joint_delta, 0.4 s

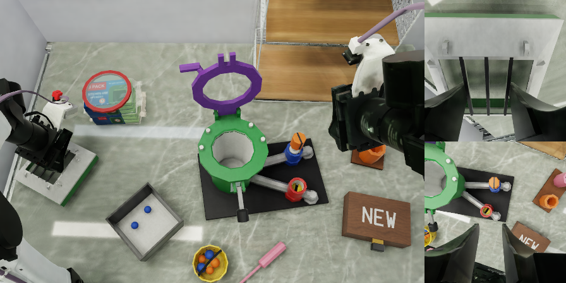R joints 19 80 102 -68 -1 0, 299 -197 330, 65 24 -72, 34 -94 0, 30. L joints 21 106 78 -55 10 46, 318 431 67, 18 -11 -98, -41 -91 2, 50. Camera 6 -4 869, 43 5 -90, 5 -100 -3

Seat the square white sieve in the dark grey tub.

R500500500500500500499 L499476529464496499458
